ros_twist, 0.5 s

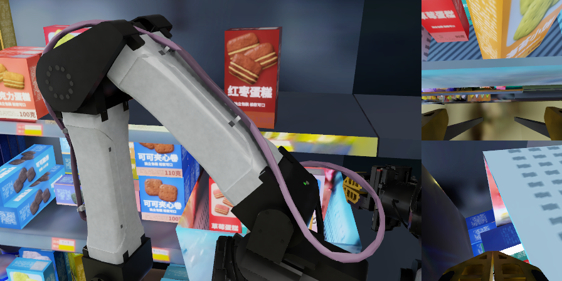R 232 -137 147, 77 61 -19, -29 7 -95, 0. L 65 3 83, 72 1 -70, -1 -100 -2, 80. Camera -406 -3 479, 91 16 -38, 17 -99 -1

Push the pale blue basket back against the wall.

right_twist: {linear: {x: -0.026, y: -0.046, z: -0.034}, angular: {x: -0.15, y: 0.06, z: -0.14}}
right_gripper: {position: 0.000}
left_twist: {linear: {x: 0.050, y: -0.013, z: 0.016}, angular: {x: 0.00, y: -0.08, z: -0.05}}
left_gripper: {position: 0.080}
